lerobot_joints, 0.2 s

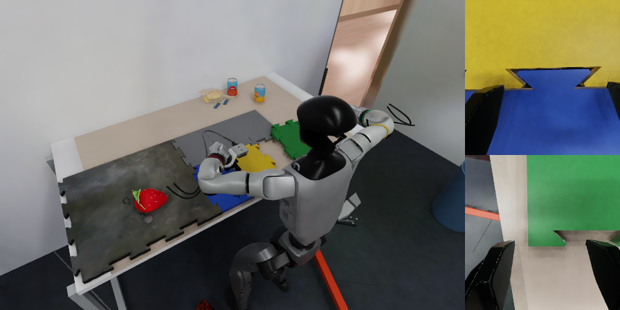R joints -30 -98 50 23 33 -28 71, 215 -319 58, 9 35 -93, 100 -5 8, 59. L joints -67 64 -65 -5 -33 32 -56, 282 99 37, 2 -48 -88, -100 -4 0, 83. Camera -354 467 828, 63 -35 -69, -48 -88 0
{"right_j1.pos": -30.3, "right_j2.pos": -98.3, "right_j3.pos": 49.8, "right_j4.pos": 23.0, "right_j5.pos": 33.1, "right_j6.pos": -27.9, "right_j7.pos": 71.1, "right_grip.pos": 71, "left_j1.pos": -67.2, "left_j2.pos": 63.9, "left_j3.pos": -64.5, "left_j4.pos": -5.3, "left_j5.pos": -32.8, "left_j6.pos": 32.2, "left_j7.pos": -55.8, "left_grip.pos": 100}

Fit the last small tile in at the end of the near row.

{"right_j1.pos": -29.6, "right_j2.pos": -98.7, "right_j3.pos": 50.3, "right_j4.pos": 24.3, "right_j5.pos": 32.9, "right_j6.pos": -29.0, "right_j7.pos": 71.0, "right_grip.pos": 72, "left_j1.pos": -70.5, "left_j2.pos": 70.6, "left_j3.pos": -61.7, "left_j4.pos": -7.5, "left_j5.pos": -35.8, "left_j6.pos": 31.2, "left_j7.pos": -61.5, "left_grip.pos": 100}
